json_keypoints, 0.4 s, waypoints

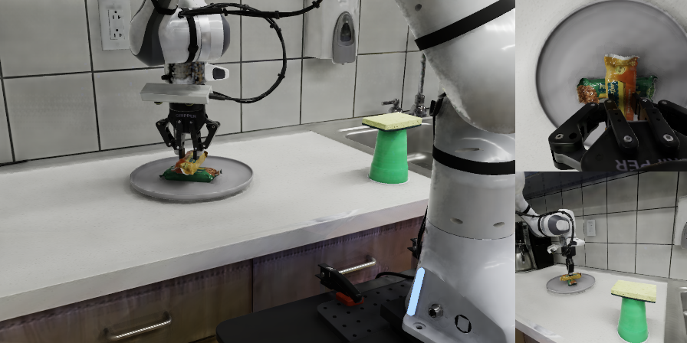R 598 175 47, -1 0 -100, 61 79 -1, 28. Camera -455 546 402, 84 -43 -32, -45 -89 0
{"arm": {"points": [599.1, 175.0, 167.2, 583.4, 156.0, 47.4, 612.7, 193.6, 47.1]}}

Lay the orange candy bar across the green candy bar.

{"arm": {"points": [599.2, 174.8, 167.2, 571.5, 140.3, 47.5, 625.1, 209.1, 47.0]}}
